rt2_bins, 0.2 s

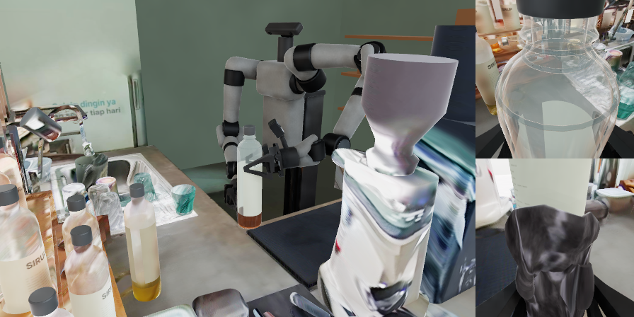R 381 295 104, 43 90 -10, 90 -43 0, 45. L 408 348 266, 81 -56 -17, -57 -82 -1, 65. Camera 947 1093 618, -53 -78 -34, -83 56 0

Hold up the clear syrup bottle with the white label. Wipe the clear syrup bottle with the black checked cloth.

0 129 128 127 128 128 128 255 128 128 128 128 128 128 186
